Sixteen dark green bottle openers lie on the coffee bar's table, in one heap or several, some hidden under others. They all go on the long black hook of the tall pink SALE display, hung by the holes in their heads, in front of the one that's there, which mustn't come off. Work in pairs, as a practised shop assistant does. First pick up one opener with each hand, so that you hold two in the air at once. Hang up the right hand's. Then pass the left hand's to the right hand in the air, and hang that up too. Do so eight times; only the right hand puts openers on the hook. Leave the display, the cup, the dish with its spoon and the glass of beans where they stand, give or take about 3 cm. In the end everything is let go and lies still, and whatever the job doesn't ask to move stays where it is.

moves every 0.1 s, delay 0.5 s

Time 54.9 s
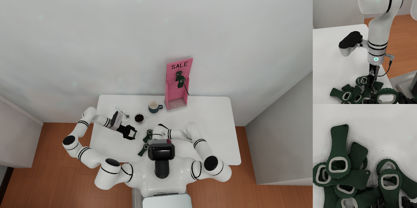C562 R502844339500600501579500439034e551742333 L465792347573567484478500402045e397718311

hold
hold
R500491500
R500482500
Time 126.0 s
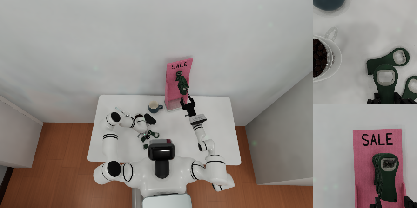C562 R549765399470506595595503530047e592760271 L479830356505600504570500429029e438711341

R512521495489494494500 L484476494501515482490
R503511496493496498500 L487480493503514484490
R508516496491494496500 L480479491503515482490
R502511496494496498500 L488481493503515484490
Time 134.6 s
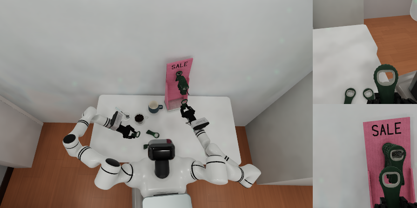C562 R547761389466514593594506534030e613745275 L465792347573566483478500402029e397717312

R502499500
R502498500
R502498500
R501498500
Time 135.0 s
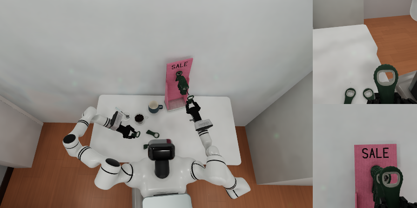C562 R553752391472500596596500528030e601753263 L465792347573566483478500402029e397717312

hold
hold
hold
hold
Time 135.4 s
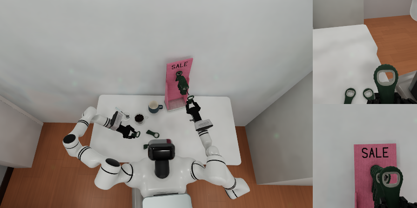C562 R553753391472500596596500528030e601753263 L465792347573566483478500402029e398717313

hold
R498501505500501499490 L509495500499500497490
R496501509500502498490 L517490499499501495490
R492504516500502498490 L537478498497502489490
R491507521500503498490 L552468497496503485490
R489508526 L561462497495503482490
R487507529 L563461496495504482490
R489504528 L564461495495504481490
R489502525 L565460495496504481490
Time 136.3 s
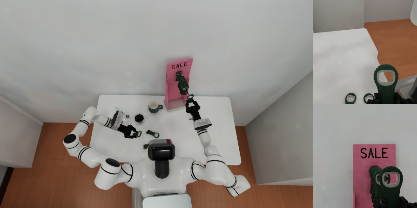C562 R552753394475500597597498525030e602754269 L471788346577561482478499403029e399718314

R493500515 L564461496495503481490
R496500506 L564460496495503481490
R498500502500499500515 L560463496495503483490
R500501501500500500515 L557465496496503484490
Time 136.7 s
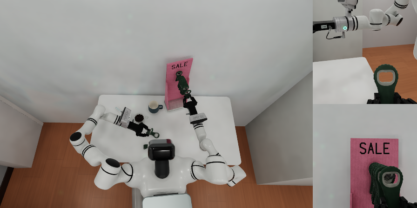C562 R550756404477501597597497523030e601757279 L492775345588541476474497403029e404723318

R502501494500500500513 L540476497497502488490
R504502487 L525485497498502492490
R505504473498498499500 L511494498499501497490
R505507463497496499500 L505497498
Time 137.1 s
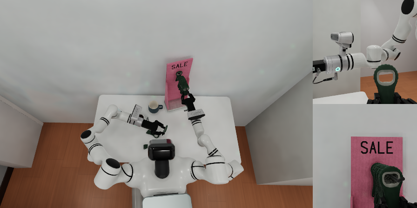C562 R547756409476501597597498524030e600758285 L517759343594516470470497405029e414732323

R497512453494487498508e519479456
R488516446491478497508e528467461
R483514438491471497505
R481513432492467496500
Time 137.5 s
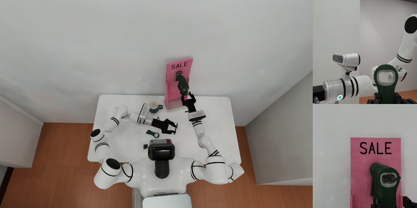C562 R548756405476501597597498524043e601757281 L530751342595501468468497405029e423737326

R482509427495466500500e511479482
R485502428498466503500e515481498
R493494432501467507500
R497490434505468507500
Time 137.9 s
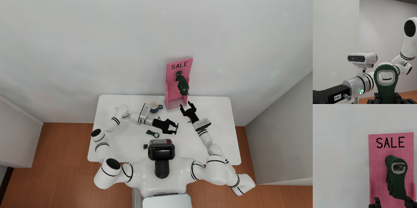C562 R545759386454508589589500546050e607749266 L531750342595501468468498405029e424737326

R500490452505477507500
R501492469504485505500
R501497487502493502500
R500499497
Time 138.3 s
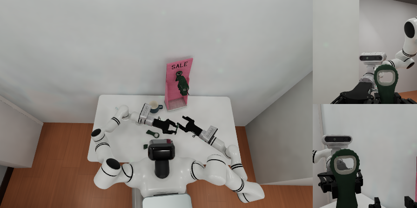C562 R537760358419511557557502582050e611741259 L531750342595501467467497405029e424737326

hold
hold
hold
R496501501
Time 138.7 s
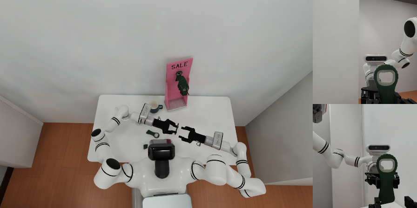C562 R536757340405501532532500595050e614741264 L531750342595501467467497405029e424737326

R492501502500500501500
R484500503500500503500
R479500505501501504500
R483500503501501503500
R489500502
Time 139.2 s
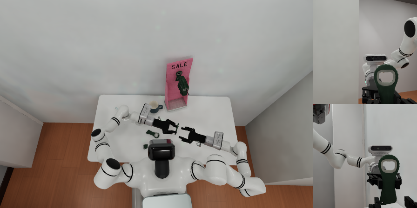C562 R536757340405501531531500595050e614741265 L531750342595501467467497405029e424737326

R495500501
R497500499
R498500499500500500460
R498500499500500500460
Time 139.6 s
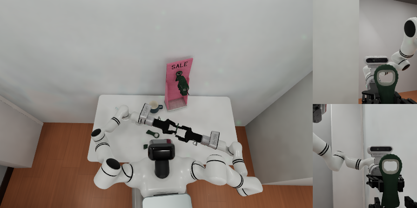C562 R530757342405498532532500595050e612744265 L531750342595501467467497405029e424737326

R499501499500500500461
R499501499500500500465
R499500499500500500465 L500500499500500500522
R500500499500500500465 L500499500500500500522
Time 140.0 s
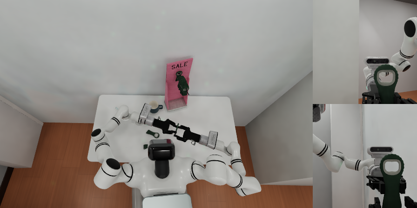C562 R529757342405497532532500595044e611745265 L531750342595501467467497405029e424737326

L497499501500500500519
L494500502
R505500499 L484501504
R510500497 L475503507500500502500
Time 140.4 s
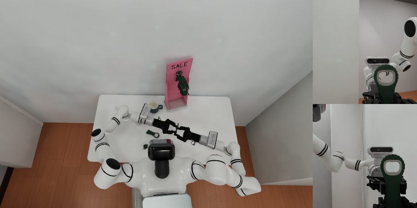C562 R528757342405497532532500595035e611745265 L531750342595501467467497405030e424737326

R517501504500504500490 L469515506500499510500
R521501510500507500490 L467526502500498518500
R521501530499517499490 L463541497501496527490
R520501547499526499490 L459550496502494533490
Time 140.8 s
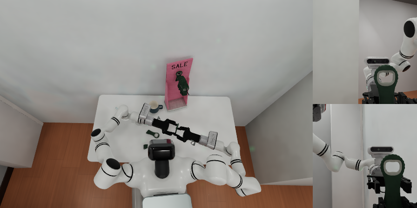C562 R528757342405497532532500595035e611745265 L530750342594501467467497406049e423736326

R519501558499531500490 L457553496503493535493
R520501563499534500490 L456553497503493535500
R521500564499535500490 L457552497504493535500
R521499563500534500490e470520498 L458549498505492535500
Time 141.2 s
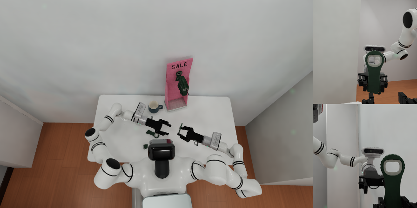C562 R535757345408497539539500592035e609745262 L519758343593517468469491405048e416730325

R519499556500530500490e474521508 L459547498506492534500
R516498549499526500490 L460546499508492533500
R510497531500517500490 L463547499509493531500
R503496512501506500490 L482526501508499517500
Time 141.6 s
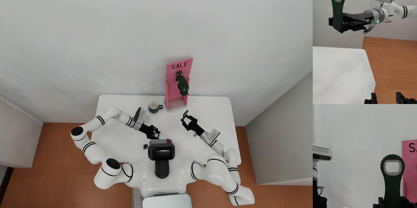C562 R544758371438499579579501562035e599750255 L500783340572566479488481403040e406711324

R501498506500503500490 L487527499506500516500e530504521
R501499504 L486524499504496513500e522510516
R500498502 L485545494504500514500
L482566496505496517500
